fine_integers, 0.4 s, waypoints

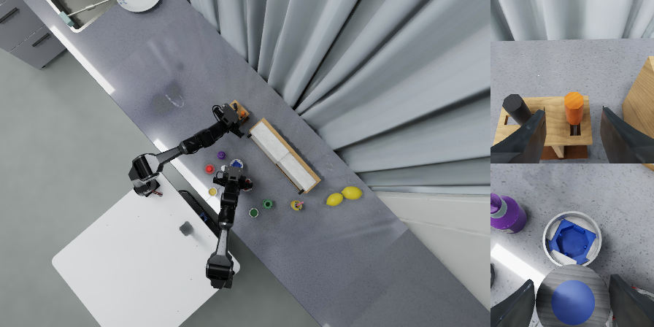R 365 26 101, 38 34 -86, 65 -76 -2, 50. L 554 211 137, 81 4 -59, 5 -100 0, 41. Camera 358 -55 1299, 6 7 -100, 75 -66 0
36504,2643,10076,-26821,-9770,-7262,5011,55354,21063,13678,-27750,-724,-14171,4148

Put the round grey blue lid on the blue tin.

38465,4245,9779,-26882,-9707,-7234,935,55385,21055,13660,-27750,-772,-14161,4164
